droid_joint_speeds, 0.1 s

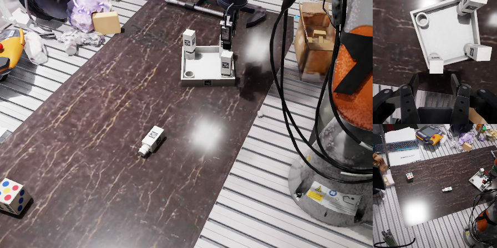R joints -22 16 -11 -109 4 55 -46, 372 -234 154, 0 0 -100, 18 -98 0, 57. Camera 94 541 756, 31 -57 -76, -89 -45 -3

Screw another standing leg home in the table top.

[0.00, 0.02, 0.00, -0.01, 0.01, -0.01, 0.00, 0.34]
